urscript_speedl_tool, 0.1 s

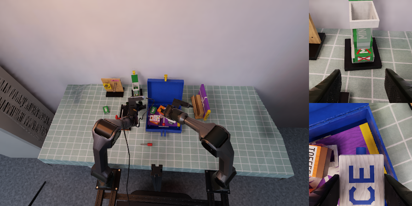R 97 960 469, 15 93 35, 92 0 -39, 48. L -145 970 582, 0 49 87, 100 -2 2, 48. Camera 1053, -2 86 50, 100 2 0

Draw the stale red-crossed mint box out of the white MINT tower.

speedl(in_tool([0.000, 0.000, 0.000, 0.00, 0.00, 0.00]), a=5) # right
rq_move(143) # right
speedl(in_tool([0.000, 0.000, 0.000, 0.00, 0.00, 0.00]), a=5) # left
rq_move(129) # left
